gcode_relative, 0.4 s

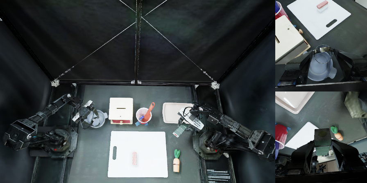R 62 -274 162, -25 25 -94, -68 -73 -1, 36. L 107 252 132, -42 -60 -68, -79 61 -4, 53. Camera -200 13 1244, 42 -2 -91, 1 -100 2

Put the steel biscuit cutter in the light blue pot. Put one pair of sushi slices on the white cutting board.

T1 G91 G1 X0.0 Y0.0 Z0.0 A0.0 B0.0 C0.0 S0.0
T2 G91 G1 X14.5 Y7.9 Z-5.6 A-0.7 B0.1 C-2.1 S41.5
